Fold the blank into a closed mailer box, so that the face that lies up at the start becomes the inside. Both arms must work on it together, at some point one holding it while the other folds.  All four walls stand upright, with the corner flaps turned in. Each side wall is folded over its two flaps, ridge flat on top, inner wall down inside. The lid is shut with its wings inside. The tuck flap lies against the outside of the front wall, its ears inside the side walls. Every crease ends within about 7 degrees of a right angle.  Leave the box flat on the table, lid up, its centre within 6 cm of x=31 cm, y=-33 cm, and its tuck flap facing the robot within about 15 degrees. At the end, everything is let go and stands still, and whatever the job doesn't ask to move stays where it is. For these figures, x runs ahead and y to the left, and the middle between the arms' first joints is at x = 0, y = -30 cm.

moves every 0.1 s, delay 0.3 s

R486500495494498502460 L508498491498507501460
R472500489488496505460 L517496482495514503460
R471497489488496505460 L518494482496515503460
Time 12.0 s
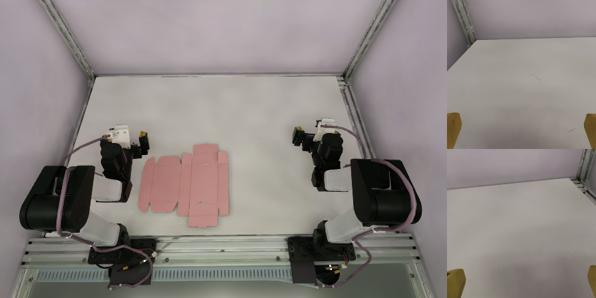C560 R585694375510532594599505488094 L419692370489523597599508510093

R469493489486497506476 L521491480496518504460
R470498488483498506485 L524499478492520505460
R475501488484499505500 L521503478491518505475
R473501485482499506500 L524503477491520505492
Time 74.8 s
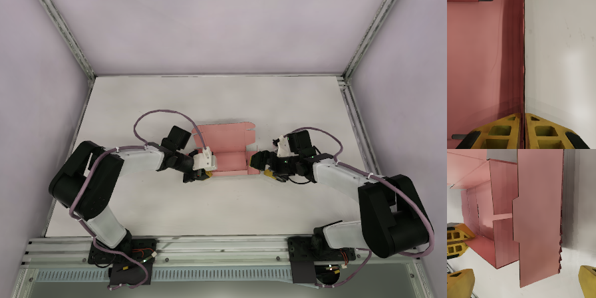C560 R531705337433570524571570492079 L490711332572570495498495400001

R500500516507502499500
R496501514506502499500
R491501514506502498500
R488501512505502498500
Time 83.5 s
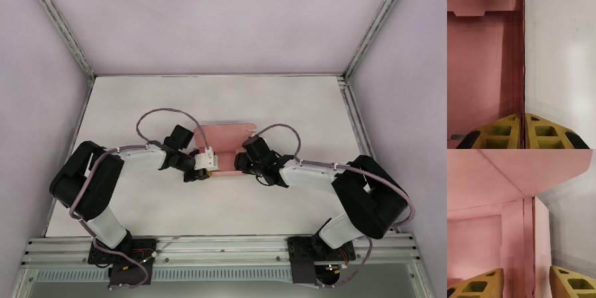C560 R520709348472580553594534499033 L490712333567574496500495400001

R502498503504502477500
R502496502503501483500
R502495500502501489500
R503493500501500494495
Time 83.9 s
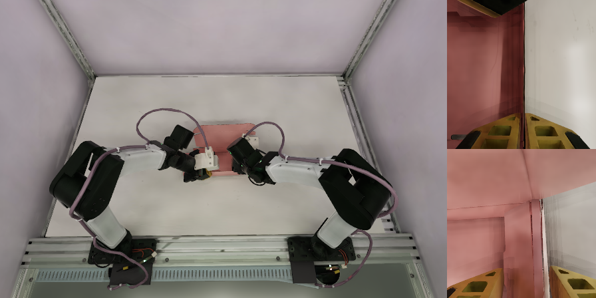C560 R521711349493582557600510499033 L490712333567574496500495400001

R503494499500500495495
R504494499500500496495
R504494499500500497495
R506494499500500497495
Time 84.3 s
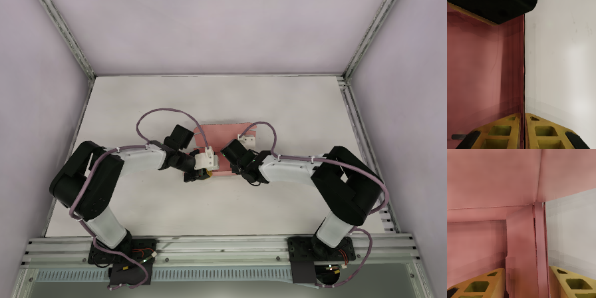C560 R522711350499581559600503499029 L490712333567574496500495400001

R506494499500500498495
R506494498500500499495
R507494498500500499495
R506494498500500499495
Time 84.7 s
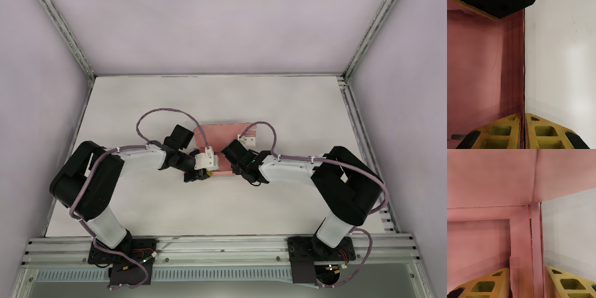C560 R522711350500581559600501499024 L490712333567574496500495400001

R506493498500500500495
R505493498500500500495
R504492497500500500495
R503492497500500500495
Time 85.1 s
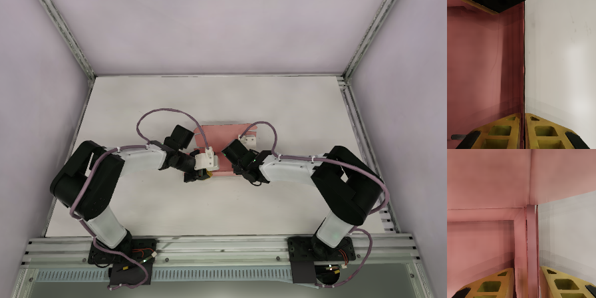C560 R524711350501581558600500499016 L490712333567574496499495400001

R502492497500500501495
R501493497
R500494498
R499495499 L498501501
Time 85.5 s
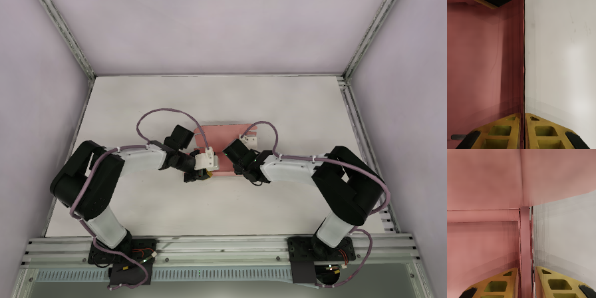C560 R524711350501581558600500499010 L490712333567574496499495400001

R498496500 L498502501
R498497500 L497502502
R498498501 L497502502
R498498501 L497502502
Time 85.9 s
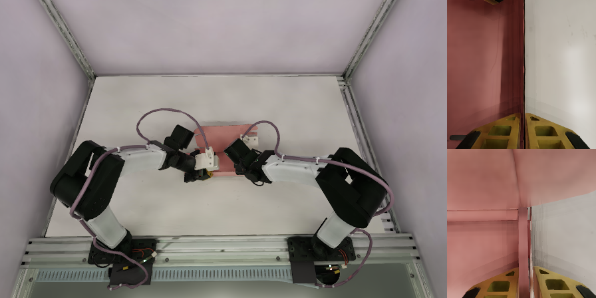C560 R525710349501581558600499499008 L491712332569573495498494400001

R498498501 L497502502
R497498501 L497502502
R498498501 L497502502
R498498501 L497502502
R498498501 L498502501
R497499501 L498502501
R498499501 L498502501
R498499501 L498502501
R498499501 L498501501
